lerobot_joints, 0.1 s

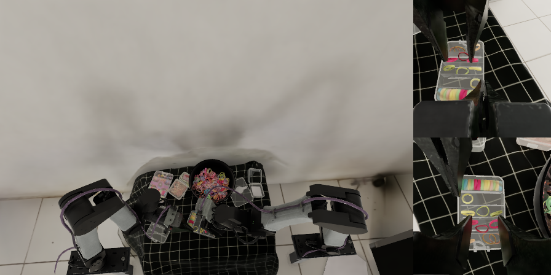R joints 79 103 44 21 9 7, 104 14 31, 30 74 -61, 93 -38 0, 39. L joints -53 108 17 65 55 21, 82 74 26, -34 -91 -25, -94 35 1, 1. Camera -137 14 993, 54 -2 -84, -7 -100 -2
{"right_j1.pos": 78.6, "right_j2.pos": 102.7, "right_j3.pos": 43.6, "right_j4.pos": 21.3, "right_j5.pos": 8.6, "right_j6.pos": 6.6, "right_grip.pos": 45, "left_j1.pos": -52.6, "left_j2.pos": 107.8, "left_j3.pos": 17.4, "left_j4.pos": 64.7, "left_j5.pos": 54.9, "left_j6.pos": 21.2, "left_grip.pos": 1}

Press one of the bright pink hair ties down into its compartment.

{"right_j1.pos": 79.3, "right_j2.pos": 102.8, "right_j3.pos": 44.9, "right_j4.pos": 21.4, "right_j5.pos": 9.4, "right_j6.pos": 7.4, "right_grip.pos": 46, "left_j1.pos": -52.6, "left_j2.pos": 107.8, "left_j3.pos": 17.4, "left_j4.pos": 64.7, "left_j5.pos": 54.9, "left_j6.pos": 21.2, "left_grip.pos": 0}
